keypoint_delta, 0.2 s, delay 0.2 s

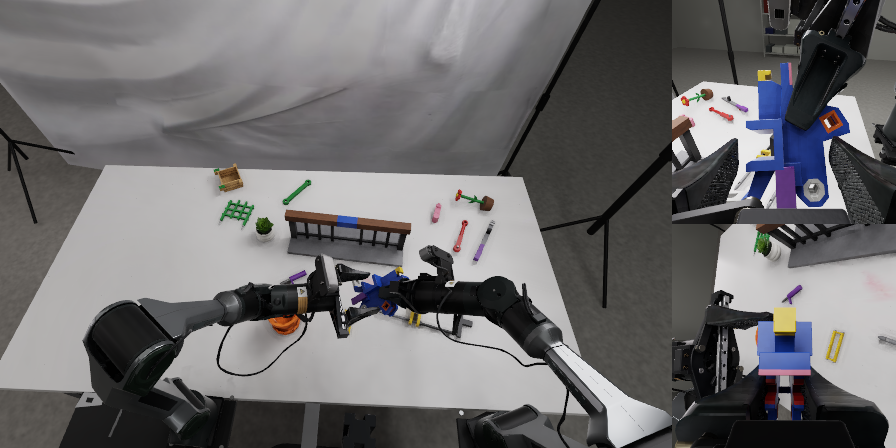R 105 696 316, -72 61 33, 68 73 11, 23. L 62 704 319, 95 24 18, 19 -1 -98, 74. Camera 910, 0 82 57, 100 0 0

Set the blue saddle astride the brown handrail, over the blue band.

R489501514519530489503502496 L457472511513443550474493540
